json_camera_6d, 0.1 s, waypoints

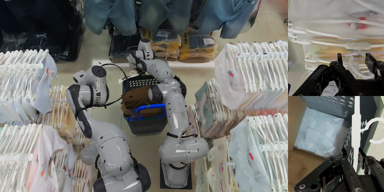R -39 -178 1683, -15 62 77, -42 -75 51, 24. L -372 24 1150, -51 39 77, 2 90 -44, 47. Camera 1983, -1 -48 -88
{"right": {"position": [-0.039, -0.178, 1.683], "rotation": [-0.895, 0.250, -0.369, -0.421, -0.747, 0.514], "gripper": 0.024}, "left": {"position": [-0.372, 0.024, 1.150], "rotation": [0.859, 0.209, 0.467, 0.023, 0.897, -0.442], "gripper": 0.047}}

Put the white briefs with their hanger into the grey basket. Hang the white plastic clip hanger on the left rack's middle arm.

{"right": {"position": [-0.024, -0.192, 1.656], "rotation": [-0.896, 0.254, -0.365, -0.424, -0.730, 0.535], "gripper": 0.000}, "left": {"position": [-0.345, 0.008, 1.170], "rotation": [0.858, 0.202, 0.473, 0.031, 0.897, -0.440], "gripper": 0.017}}
